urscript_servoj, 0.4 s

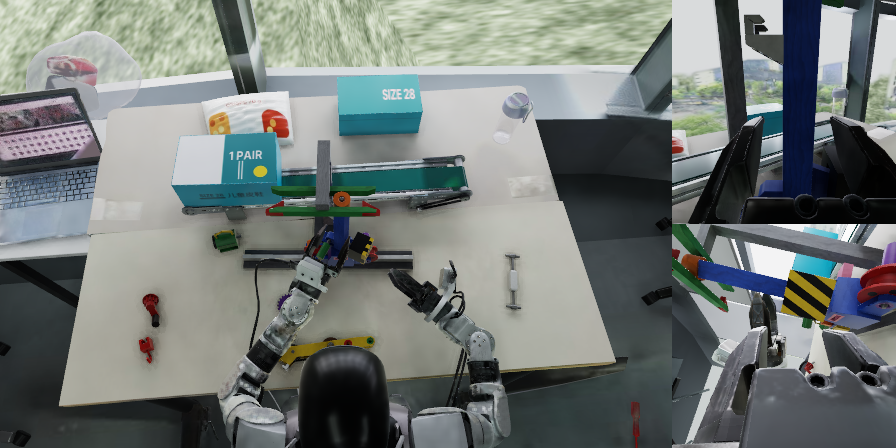R joints -16 -35 -3 8 109 46 24, 310 -103 130, 63 76 18, 26 1 -97, 38. L joints -36 28 -31 -5 -30 -4 12, 380 10 187, 85 -47 25, -48 -88 -2, 46. Camera -30 8 1063, 45 0 -90, -3 -100 -2
servoj([-0.2800, -0.6066, -0.0466, 0.1349, 1.9018, 0.8011, 0.4151]) # right
rq_move(136) # right
servoj([-0.6241, 0.4860, -0.5353, -0.0851, -0.5225, -0.0617, 0.2020]) # left
rq_move(112) # left

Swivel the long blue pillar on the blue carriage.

servoj([-0.2789, -0.6070, -0.0469, 0.1351, 1.9025, 0.8013, 0.4149]) # right
servoj([-0.7049, 0.4271, -0.5336, 0.0413, -0.5203, -0.0866, 0.1640]) # left
rq_move(111) # left
